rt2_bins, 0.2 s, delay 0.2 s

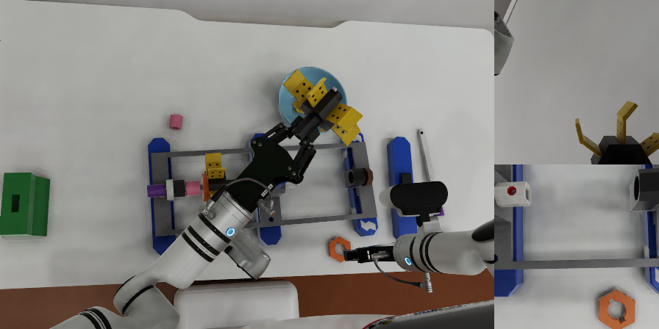R 165 -160 110, 3 10 -99, 10 -99 -9, 56. L 332 13 330, 70 -68 22, 68 54 -49, 22. Camera 153 197 892, 23 -17 -96, -5 -98 17

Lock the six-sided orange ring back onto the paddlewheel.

0 125 129 124 123 130 123 3 128 128 128 128 128 128 255
